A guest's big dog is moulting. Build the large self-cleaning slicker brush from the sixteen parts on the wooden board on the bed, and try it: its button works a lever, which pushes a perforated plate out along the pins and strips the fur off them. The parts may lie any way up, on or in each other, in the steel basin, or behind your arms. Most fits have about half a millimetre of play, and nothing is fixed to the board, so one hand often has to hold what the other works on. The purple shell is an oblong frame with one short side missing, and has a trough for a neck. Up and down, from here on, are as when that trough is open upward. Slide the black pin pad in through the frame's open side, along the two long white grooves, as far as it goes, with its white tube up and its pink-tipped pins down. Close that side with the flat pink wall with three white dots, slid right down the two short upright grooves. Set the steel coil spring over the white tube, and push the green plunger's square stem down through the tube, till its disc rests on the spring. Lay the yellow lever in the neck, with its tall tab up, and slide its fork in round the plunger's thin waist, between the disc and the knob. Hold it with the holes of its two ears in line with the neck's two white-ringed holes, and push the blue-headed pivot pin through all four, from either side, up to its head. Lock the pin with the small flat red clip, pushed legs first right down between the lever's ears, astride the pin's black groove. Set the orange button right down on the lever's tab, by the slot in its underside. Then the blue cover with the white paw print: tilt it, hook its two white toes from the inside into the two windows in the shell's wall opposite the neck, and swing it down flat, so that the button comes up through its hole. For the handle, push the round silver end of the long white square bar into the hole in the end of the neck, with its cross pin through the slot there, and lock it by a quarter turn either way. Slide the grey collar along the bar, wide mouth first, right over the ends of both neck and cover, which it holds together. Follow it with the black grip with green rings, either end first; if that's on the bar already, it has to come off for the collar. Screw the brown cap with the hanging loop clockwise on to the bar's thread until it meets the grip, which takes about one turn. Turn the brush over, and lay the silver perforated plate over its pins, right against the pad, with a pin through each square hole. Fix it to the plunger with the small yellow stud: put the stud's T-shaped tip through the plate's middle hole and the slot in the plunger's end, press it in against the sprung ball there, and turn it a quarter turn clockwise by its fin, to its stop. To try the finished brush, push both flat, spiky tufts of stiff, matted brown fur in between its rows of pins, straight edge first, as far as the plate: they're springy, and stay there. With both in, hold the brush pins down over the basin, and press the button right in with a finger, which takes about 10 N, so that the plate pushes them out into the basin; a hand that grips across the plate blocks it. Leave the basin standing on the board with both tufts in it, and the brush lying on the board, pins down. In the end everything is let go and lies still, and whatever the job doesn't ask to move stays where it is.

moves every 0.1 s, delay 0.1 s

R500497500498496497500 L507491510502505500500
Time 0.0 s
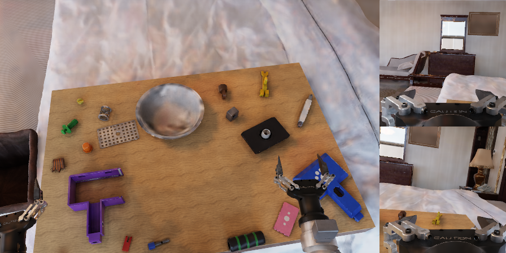C558 R574682346501509600599489500101e580677180 L392678323474500597596495526101e434668165

R501495501496492494500 L514481520503510501500
R503491501496491492500 L515477524504512502500e451495509
R503491501496491492500 L516476523504513502500e447493510
R502492501496491492500 L519480523503514502500
R502493501496492492500 L516481520503512501500
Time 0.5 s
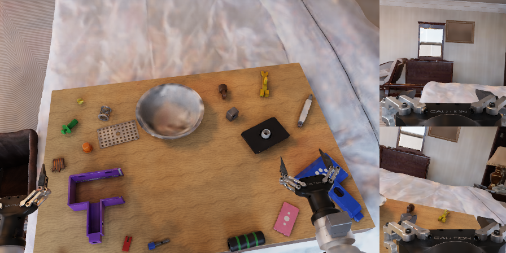C558 R574679346487517598596478516101e591672182 L400668334495494600600495504101e419667169

R502492501495491492500 L517480520504512502500
R502491501495489491500 L520479520504514502500
R503491501497491492500 L515482516503511502500
R503493501496491492500 L516483514502512503500
R502494501494490491500 L522481516502516503500
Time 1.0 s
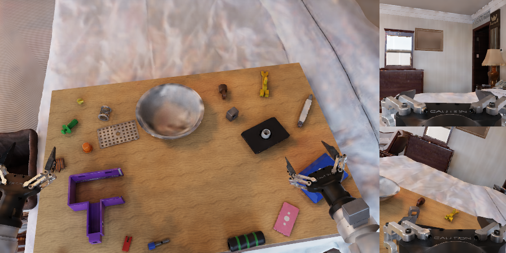C558 R575676346474528592588468535101e606665187 L410658342518489598598499481101e406668179

R504493502496493493500 L514485512502511502500
R503492502496491492500 L515486511501511503500
R503492501494488490500 L524484512501516503500
R505492503497493493500 L515486509501511503500
R504492503497493493500 L513491508500510503500
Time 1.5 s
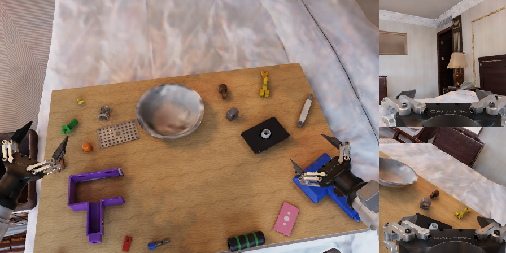C558 R576672347464539585576460551101e619654195 L420650348541488590591504459101e392665190

R502492501494489491500 L522488508500515504500
R505487503494487489500 L525485508499518507500
R505488503494487489500 L524488506498518507500
R506489504494487488500 L521491503498517508500
R505488504494487488500 L520494502497516508500
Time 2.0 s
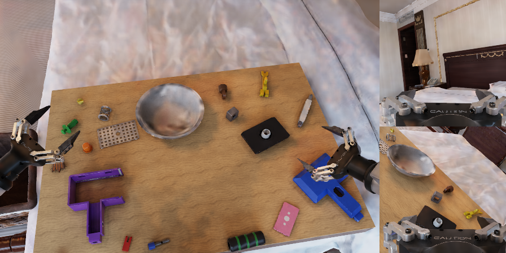C558 R577669347455556569555456571101e630640207 L433644350568495573573512433101e378657204

R505488504494487489500 L518496500497516509500
R504488504494487489500 L517498498496516510500
R505488504494487489500 L513501497495514511500
R505487503494487488500 L512502495495513512500
R506488503494487488500 L509504493494512513500
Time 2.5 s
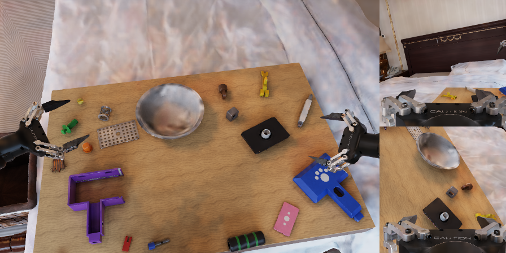C558 R578663347453572550527458586101e638620223 L442644348584514552549517415101e367641219

R504489503494487489500 L507505492494512514500
R505490503494487489500 L503505491494510515500
R505490503494487489500 L500505490494508516500
R504493503495491492500 L498503489494507517500
R503496502496495494500 L495502488494506518500
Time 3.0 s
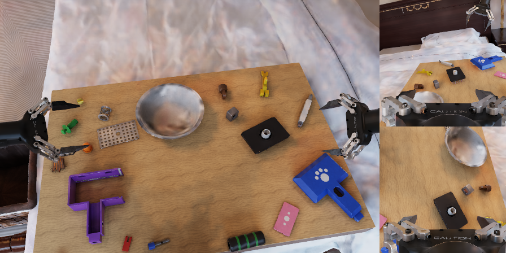C558 R580658348457585532500464593101e639600236 L443646343584543534529518406101e361619228

R502499500498498497500 L492503488494503518500
L491504488495502518500
L491504487497501518500
L489506486498499519500
L490507485499498518500
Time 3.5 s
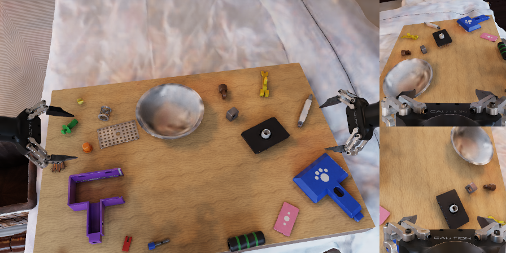C558 R580658348459586530497466594101e638595239 L437650336564571527521518404101e360609230

L491507486500498517500
L497503491501499510500
L499503492502499507500e500518499
L495507491501498508500
L498505490501498507500
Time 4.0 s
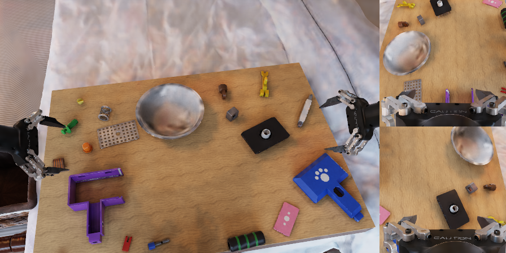C558 R580658348459586530497466594101e638595239 L432654331546583530521523405101e360615229

L498504493501498505500
L499503494501499504500
L500503496
L500503496501499503500
L498504495501499504500e500499496
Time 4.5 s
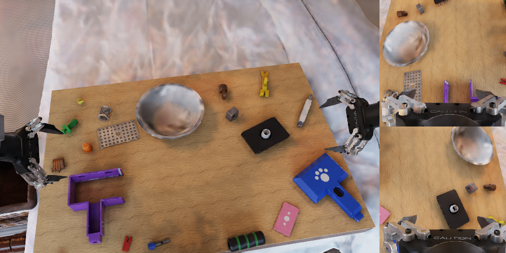C558 R580658348459586530497466594101e638595239 L431656329539586533522527406101e361620229

L499504494500499504500e500497495
L498504496500499503500
L500502497
hold
Le500496499
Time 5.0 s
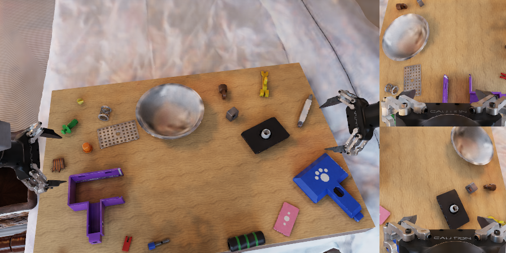C558 R580658348459586530497466594101e638595239 L430657327535587534522528406101e361621228

Le500495499
hold
hold
hold
R499501512498500492500 L494498505496498506500
R498502524496501484500 L488496511492495511500
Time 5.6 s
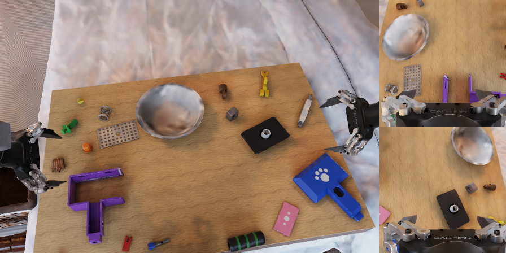C558 R581658349462588529497467594101e635591243 L430657327533589532522526406101e362611229

R495500530496501481500 L482495514491494515500
R495500530496502481500 L477496513491493516500
R495500530496502481500 L481497513491494515500
R495500531496501481500 L481498514490494515500
R495500530495501481500 L482497514490493514500e550431536
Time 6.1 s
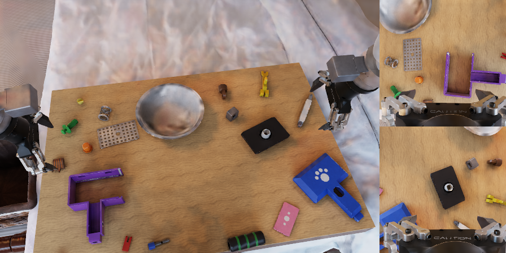C558 R579659364495597522490477597101e619571266 L422654334507598519526517405101e374568241

R496500530495502481500 L483496515491493514500e554441536
R495500531496502482500 L483496514492494514500
R496500528497502483500 L487497513492496512500
R497501519498501488500 L492499509494497508500e538477524
R497501515498501491500e462492521 L497499507497498505500e533480514
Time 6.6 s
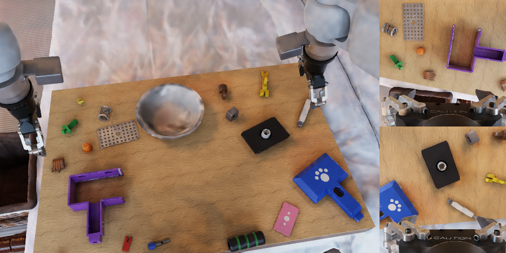C558 R578659377524596515488488599101e597562286 L416652339485599505532510406101e395546255

R499500514498501491500e462492519 L496500504498499504500
R498498515499500491500 L498501503
R498499511499501494500 L500502502498499501500e521489506
R499500509499501495500 L501501502e528486506
R499500507499501496500e480498508 L498500502
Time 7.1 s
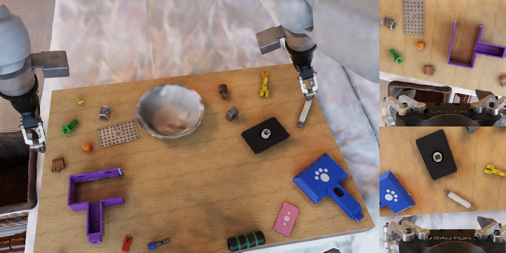C558 R578659383535593511489492599101e583560294 L415651340481598502534508406101e406540259

R499500506499500496500e479498507
R499499508499500495500 L502501501e520491503
R498500508499501495500 L503501502e526488503
R498501506
R499500503
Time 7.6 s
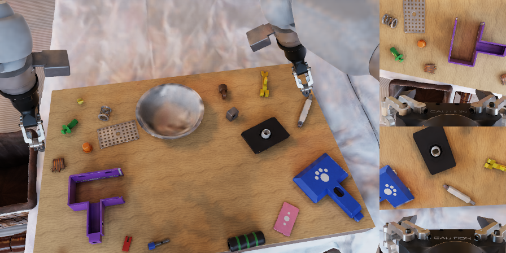C558 R577659386542590509489495599101e575561298 L414651341480598502534509406101e414536260

L502502500e512495502
Le513495501
hold
hold
hold
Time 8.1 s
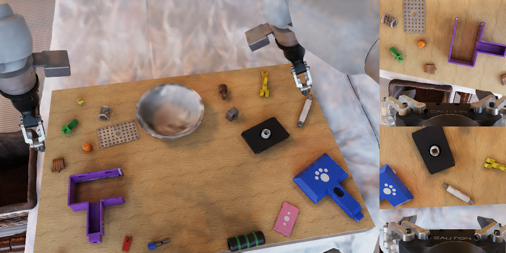C558 R577659386542590509489495599101e574561298 L414652341481598502534508406101e416535260

hold
hold
hold
hold
hold
R497514498498496506460 L503508496500508501475
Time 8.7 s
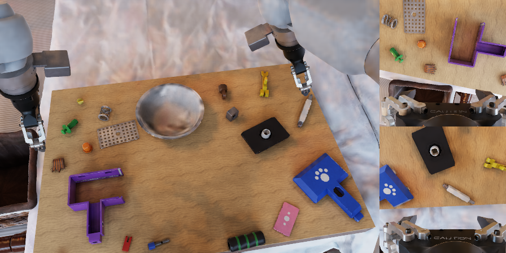C558 R577659386542590509490495599101e576562299 L414652341481598502534508406101e416535260

R494529497495492512460 L506517491500516502475
R494537494493492515469 L509522487499519502481e503498497
R493537495494492515488 L509522486498519501495e502498498
R493536496495492514500 L506522486498519502500
R493536496494492514500 L507522487499519502500
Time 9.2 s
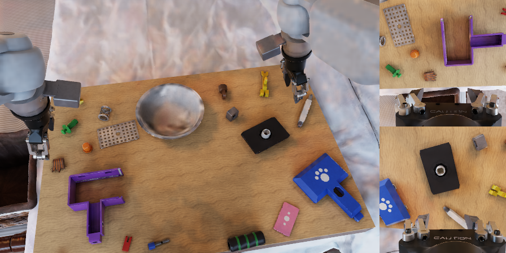C558 R574674384519598505475500597061e584570300 L418661337479597508501509400076e416534258

R493536496494492515500 L508522486499519501500
R494536497494493515500e509525508 L509522486499519501500
R495537496494493514500e506527509 L508522486498518501500
R496536497494492513500 L508523486498518501500
R495535496494493514500 L507523487499519501500
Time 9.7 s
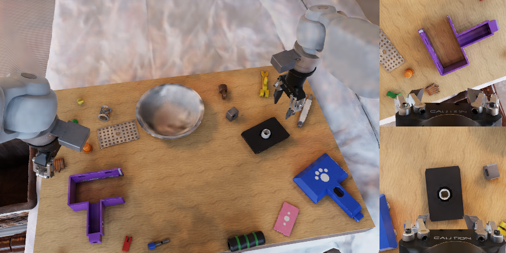C558 R569692382493600495459502591061e590583303 L422672331481597515467508406076e414536258

R496535497494493513500 L508523485498519501500e490506504
R497527498496495510500 L508523485498518502500e491507506
R498519499498497506500 L510523486499518501500
R498507500499499503500 L510523486499519501500
R498502500 L508524485498519501500
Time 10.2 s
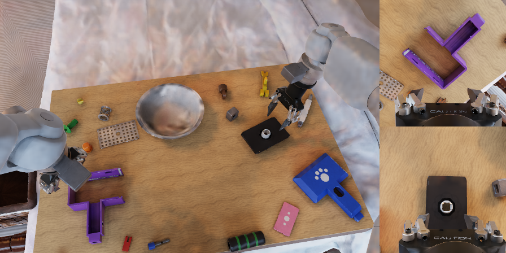C558 R568703381480597487452501587061e590596307 L426682326484596521436506423076e412538262

R498500501 L507524485498519501500
L507523485498518502500
L508523485498518502500
L508523486498519501500e497509514
L507522486498518501500e496510514
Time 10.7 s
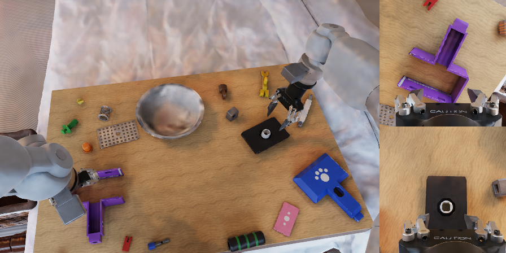C558 R568703381479597487452501588061e590596307 L430693320489596524413502450076e412541267

L506520487499516501500
L504515490499511501500
L503512492499508501500
L503510495500508501500
L502510494499508501500
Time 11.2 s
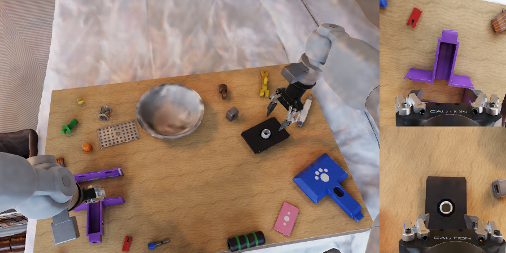C558 R568703381479597487452501588061e590596307 L432701316492597525405500470076e412544273

L502508495499507501500
Re496496501 L502507496500506501500
Re496496501 L501505497500503500500
R502499501 L501505496499503500500
L502506497500505500500
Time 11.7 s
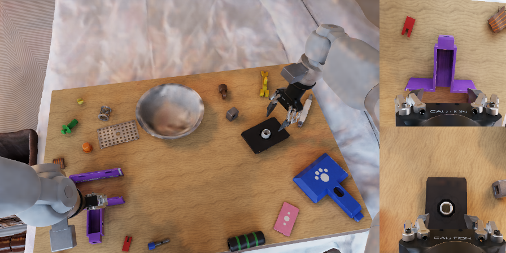C558 R568703381479597487451501587061e589596307 L433703314494597525402499479076e413545276

L502507497500505501500
L500504497
Le496502500
Le495502499
hold
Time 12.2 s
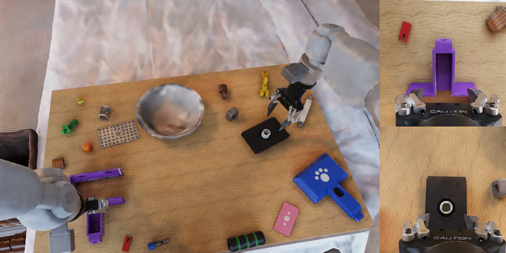C558 R568703381479597487452501588061e589596307 L433705313494597525402499483076e413547278

hold
hold
R497511499500500501479 L500511504500500499480
R495519498500500501479 L500519506500500499480
R496518495499500500485 L499516505500500499485
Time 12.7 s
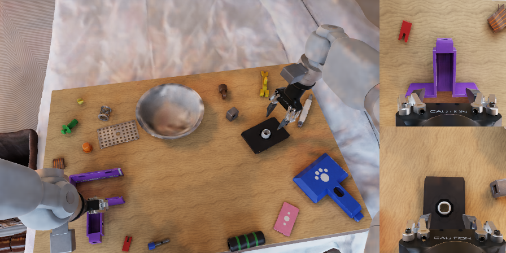C558 R567706381478597488452500588044e589597308 L433709314495597525402499483060e412549280

R497515496 L500513504
R497514497 L499513505
R498514496 L500513504
R499511497 L500510504
R499510497 L500508503
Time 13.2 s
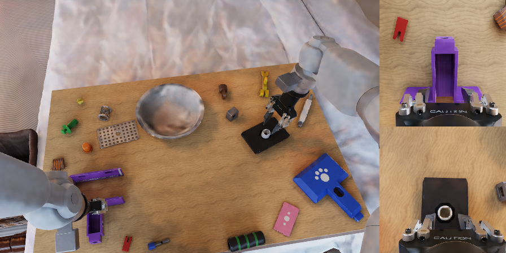C558 R565712380478597488452500588040e588600309 L433715316495597525401500483056e411555286

R500509498 L500507503
R500509498 L500507503
R500508498 L500506503
R500507498 L500505503
R500506498 L501504503
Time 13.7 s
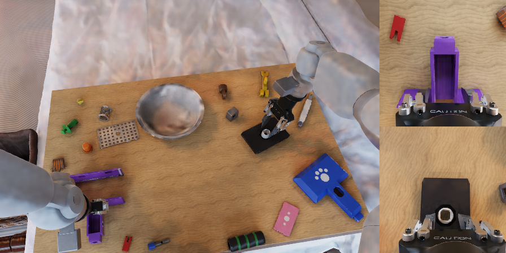C558 R564715380478597488452500588040e588601309 L433718316495597525401499483056e411558289

R501504498 L501502503
R501502499 L500501502e495503500
R501502499500500499472 L500500501501500500472e495502499
R501502499500500499472 L500501500501500500472
R501501499500500500481 L500501500500500500480
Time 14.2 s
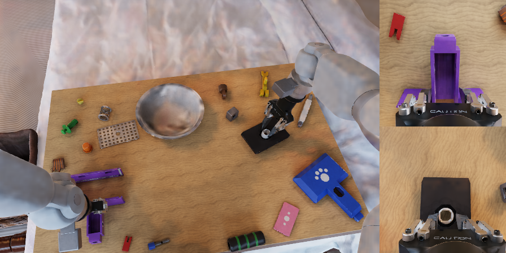C558 R564716379478597488452500588027e588601309 L433718317495596526401500483042e410558288

R500501499500500500487 L500501500500500500487
R500501499500500500486 L500501500500500500487
R500500500500500500486 L500501500500500500487
R500500500
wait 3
R498489499 L503488501
R495477498 L507475502
R483478496500502500490 L519477511501498500490
R472487494500504501490 L529487515501497500490
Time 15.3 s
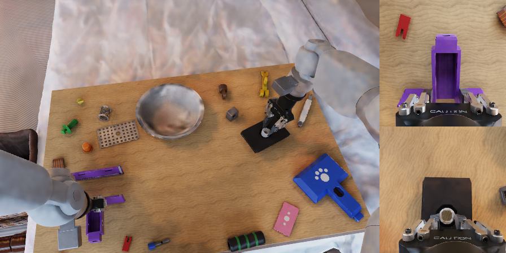C558 R562711378479597488453501588027e588597308 L436712318495597525402500481042e412555287

R471494492 L528494514
R471496492500502501490 L528496514501499500490
R467498492500504500490 L530497515501497500490e508508512
R464499489500503500490 L534497517e508510514
R463499489500503501490 L534498516501498500490
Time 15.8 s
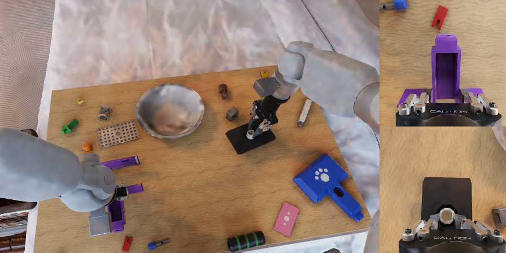C558 R547710374478597489460501591027e587592308 L452710324494597525403500478042e418556291

R464499490500503501490 L534498517501497500490
R464499490500503501490 L535497518501497500490
R465499490500503501490 L534497518e506516515
R468499491500503500490 L534497518501498500490e503519515
R468499491500503500490 L535498517500497499490
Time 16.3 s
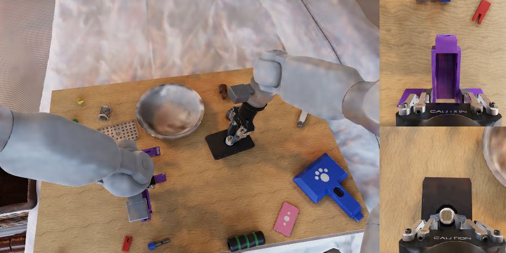C558 R531711369476597490466502594027e583589309 L469709331492597525404499473042e425561298

R475498493 L532498516501497500490
R484498495 L526498514
R490498499 L520498511501498500490e497517510
R490498499 L515498509e490520509
R491498499e503502500 L514499507
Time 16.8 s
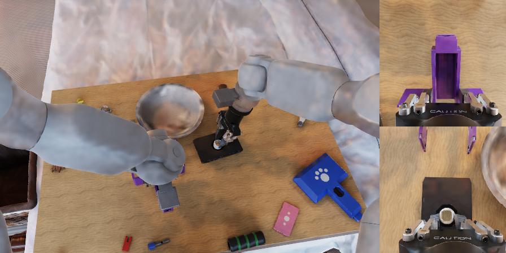C558 R523711366476597490468502595027e581589309 L481709336491597525405499470042e429568303

R493498500e504503499 L510498507
R496499499 L507498506500498500490
R498499499 L506499504e492514505
R498499500 L506499504e490516506
R498499500 L507499504
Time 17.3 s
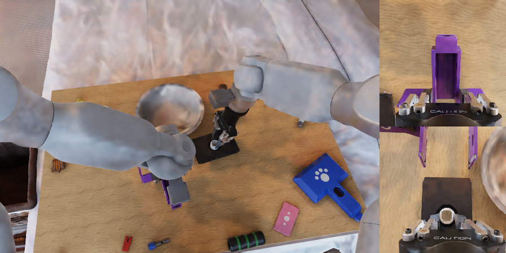C558 R521711366476597490468502595027e581589309 L486709338491597524405499469042e428572306

R497499500 L506498505
R497499500 L504499505
R498498501 L501499502e494509503
R498498501 Le493509502
R498498501
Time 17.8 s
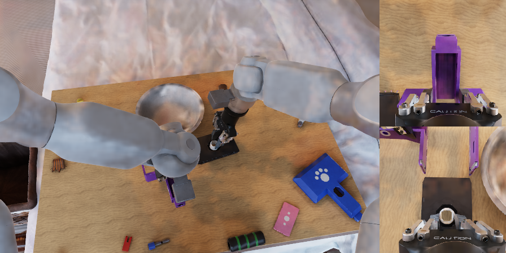C558 R521711366476597490468502595027e581589309 L488708339492597524405500469042e427575307

R499499501 L499499502
L498499502
L498499502
L499500501
hold
hold
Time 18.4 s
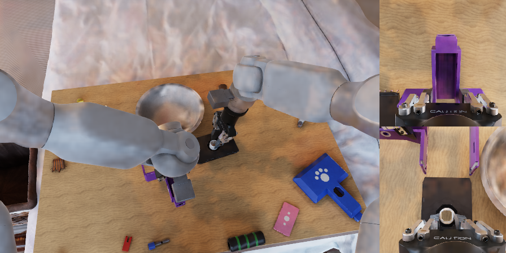C558 R520711366476597490468501595027e581589309 L488708340491597524405500468042e426576307

hold
R499500500501501501490
R499501500
R500502498
R499502499
R499502499
R499502499
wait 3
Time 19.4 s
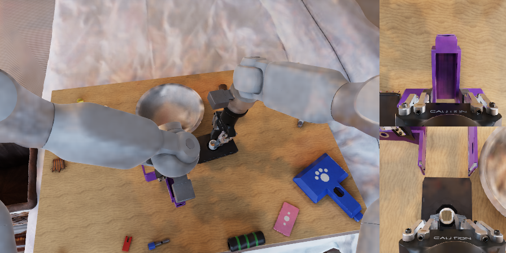C558 R520711366475596491468500595027e581589309 L488708340491597524405500468042e426576307

hold
hold
hold
R500500500500501501490
R500501500
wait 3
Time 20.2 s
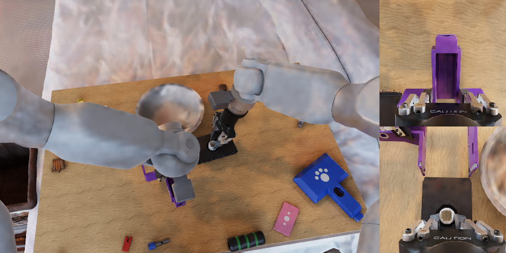C558 R520712366474596492469500595027e582590309 L488708340491597524405500468042e426576307

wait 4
R500501500500500501490
hold
hold
R496500499
R494500498
R493500497
R493500497
R492499497
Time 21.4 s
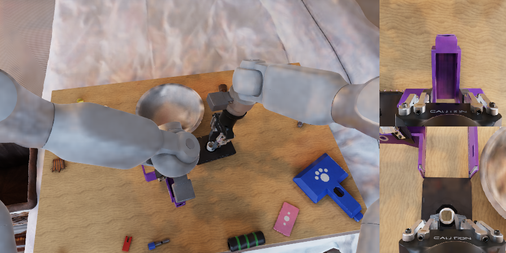C558 R518712365474596492469500595027e581590309 L488708340491597524405500468042e426576307

R493499498
R493499498
R492499498
R492499498
R492499498e502504501
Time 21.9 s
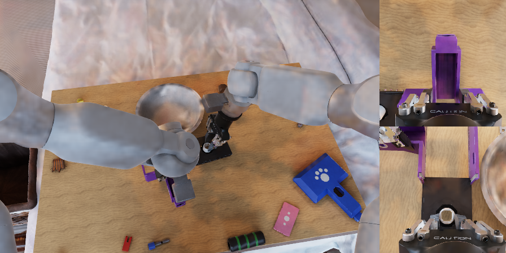C558 R514712364474596492469500595027e581590310 L488708340491597524405500468042e426576307

R493499498e502505500
R493500497
R494500497
R492500497
R492500497
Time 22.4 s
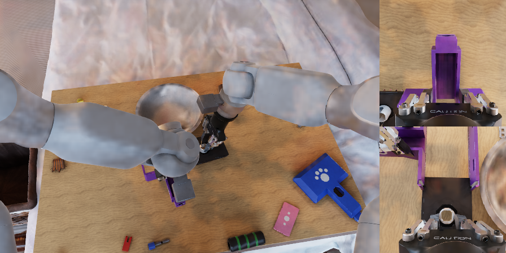C558 R512712363474596492469500595027e580591310 L488708340491597525405500468042e426576307

R492500497
R492500497
R492500497
R492500497
R491500497e501506501
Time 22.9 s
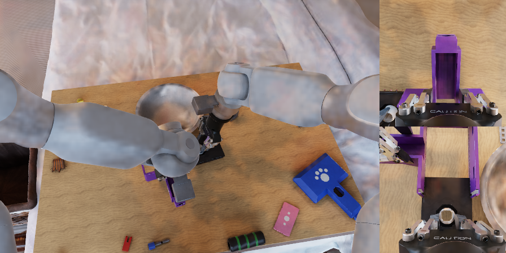C558 R509712362474596492469500595027e579591311 L488708340491597525405500468042e426576307

R491500497e502506501
R492500497
R493500497
R493500497
R492500497
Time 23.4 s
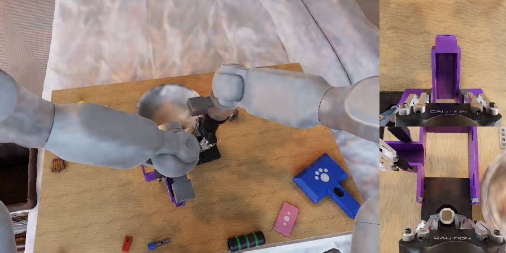C558 R506712361474596492469500595027e579592311 L487708340491597524405499468042e426576307

R490500497
R491499497
R491499497
R490500497e501506501
R490499497e502507501
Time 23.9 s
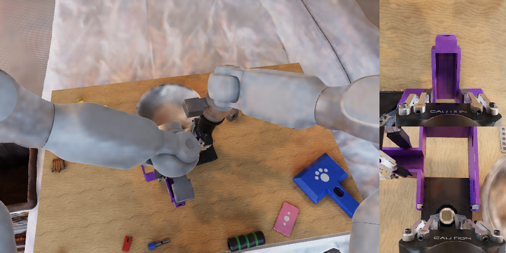C558 R502712360474596492469500595027e578593311 L487708340491597524405499468042e426576307

R491500496
R492500497
R491500497
R491500497
R490499497
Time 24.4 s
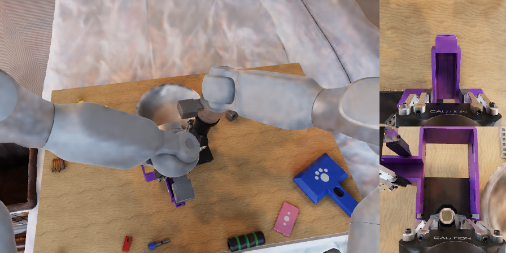C558 R500712359474596492469500595027e577595312 L487708340491597524405499468042e426576307

R491499497
R491500497e501507501
R490500496e501508501
R500500500
R500500500
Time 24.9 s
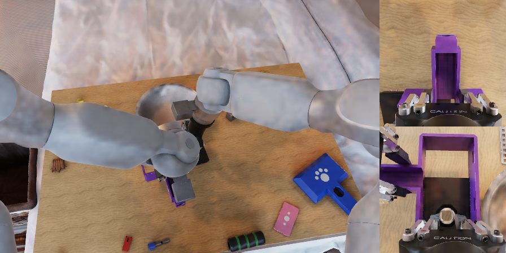C558 R497712358474596492469500595027e577596312 L488708340491597524405500468042e426576307

hold
hold
hold
R496500499
R493500498
R493500498
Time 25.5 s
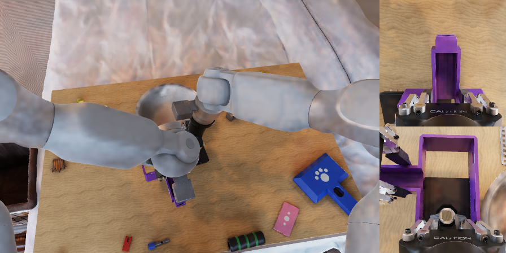C558 R496712358474596492469500595027e577596312 L488708340491597525405500468042e426576307

R493500498
R493500498
R493500498
R493500497
R493500497500500499490e500507501
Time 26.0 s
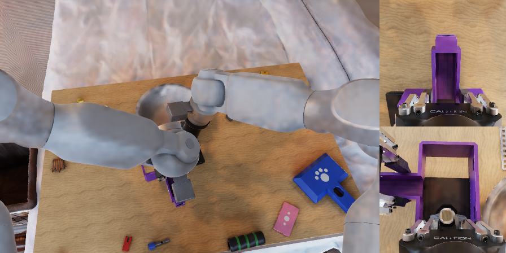C558 R493712357474596492469500595027e575597313 L487708340491597524405499468042e426576307

R493500498e500508501
R492500497
R493500498
R494500498
R494500498
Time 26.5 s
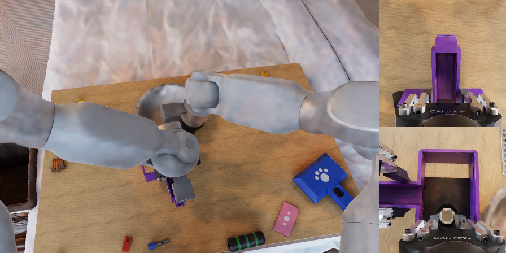C558 R490712356475596492469500595027e574599313 L488708340491597524405499468042e426576307

R493500498
R493500498
R493500498
R493500498
R493500498e500505501
